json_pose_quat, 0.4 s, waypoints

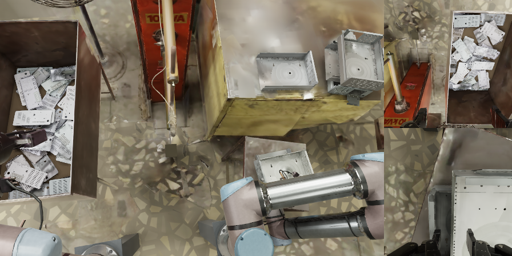R 144 -589 -136, 2 -27 -96, 100 5 0, 39. L 373 308 538, 48 0 -88, 1 100 1, 88. Camera 145 -9 1165, 29 -13 -95, -16 -98 9
{"right": {"position": [0.144, -0.589, -0.136], "rotation": [0.100, 0.684, 0.717, -0.093], "gripper": 0.039}, "left": {"position": [0.373, 0.308, 0.538], "rotation": [0.248, 0.005, 0.969, 0.003], "gripper": 0.088}}

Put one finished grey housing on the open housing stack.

{"right": {"position": [0.144, -0.591, -0.147], "rotation": [0.101, 0.684, 0.716, -0.095]}}
